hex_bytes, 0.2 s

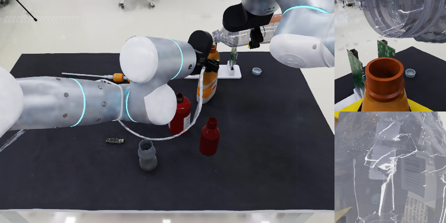R 244 447 715, 13 84 52, -16 -50 85, 73. L 129 529 689, 55 51 66, 77 1 -64, 38. Camera 689, -2 75 67, 100 2 0

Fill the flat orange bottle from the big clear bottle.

800800800800800800A0F800800800800800800FFF
